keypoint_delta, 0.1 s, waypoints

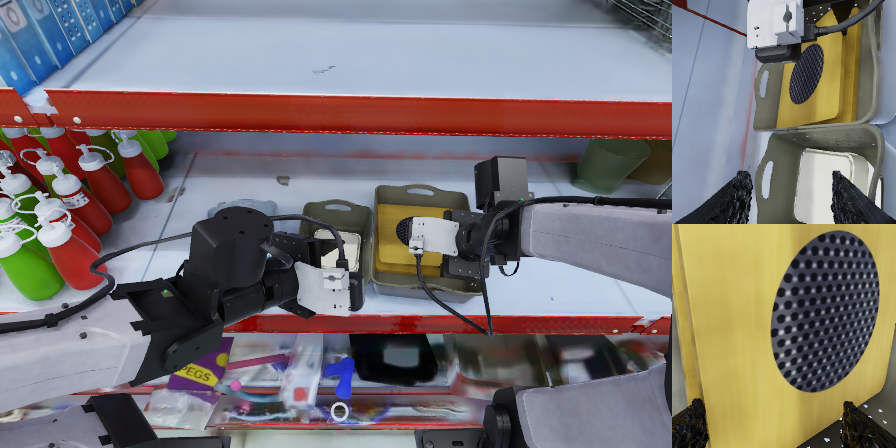R 211 495 403, -9 84 54, 11 -53 84, 64. L 10 405 312, 69 38 62, 6 82 -57, 42. Camera 548, 2 73 68, 100 -2 0

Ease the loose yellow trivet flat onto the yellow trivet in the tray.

R499495490513508473512517488 L499499499501499500499491503
